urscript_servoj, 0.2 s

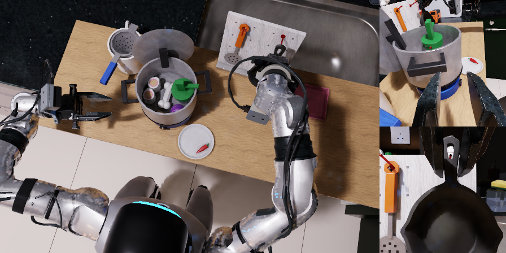R joints -126 -52 105 33 -33 -48 40, 434 -141 183, 77 -1 -64, 1 -100 3, 17. L joints -29 107 -62 -3 -110 -41 -82, 226 187 157, 30 -95 -1, -95 -30 -7, 29. Camera 66 -52 848, 24 7 -97, 29 -96 0
servoj([-2.2041, -0.9117, 1.8413, 0.5725, -0.5754, -0.8326, 0.6937]) # right
rq_move(199) # right
servoj([-0.5092, 1.8696, -1.0879, -0.0527, -1.9116, -0.7107, -1.4334]) # left
rq_move(160) # left

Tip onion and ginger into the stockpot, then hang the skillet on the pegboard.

servoj([-2.2041, -0.9109, 1.8430, 0.5740, -0.5754, -0.8326, 0.6937]) # right
rq_move(255) # right
rq_move(159) # left
